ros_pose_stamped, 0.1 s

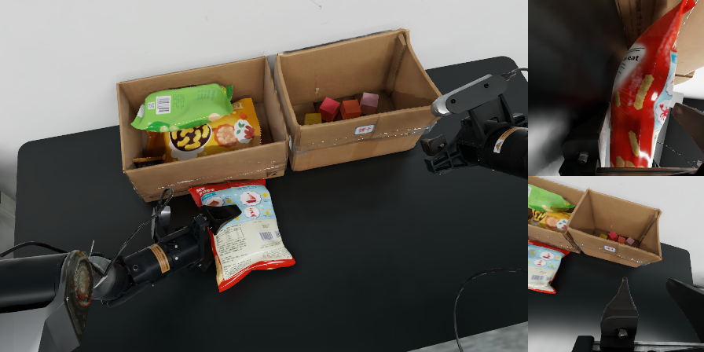R 377 -260 260, 64 3 -77, 24 -96 16, 62. L 361 99 58, 39 -84 -37, 24 -30 92, 99. Camera 90 75 800, 44 -8 -89, -17 -99 0
right_pose: {position: {x: 0.3769, y: -0.2605, z: 0.2603}, orientation: {x: 0.929, y: 0.142, z: 0.339, w: 0.037}}
right_gripper: {position: 0.0624}
left_pose: {position: {x: 0.3609, y: 0.0987, z: 0.0580}, orientation: {x: 0.800, y: 0.214, z: 0.097, w: 0.552}}
left_gripper: {position: 0.0990}

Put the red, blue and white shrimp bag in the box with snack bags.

right_gripper: {position: 0.0632}
left_pose: {position: {x: 0.3646, y: 0.0810, z: 0.0578}, orientation: {x: 0.800, y: 0.215, z: 0.100, w: 0.551}}
left_gripper: {position: 0.0997}
